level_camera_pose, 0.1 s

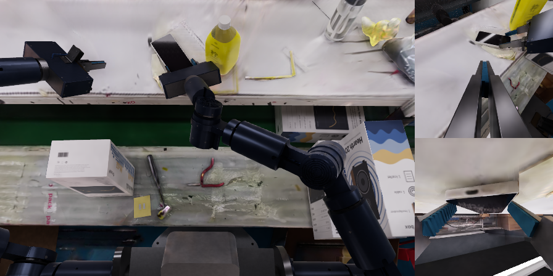R -85 788 543, -29 58 77, -94 -3 -34, 79. L -290 679 471, 54 66 53, 71 -1 -70, 0. Camera 1261, 0 93 36, 100 0 0
R479697386471558577406497466079 L428670368554566553571499430000

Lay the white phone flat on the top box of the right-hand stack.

R479694385471558576406497466039
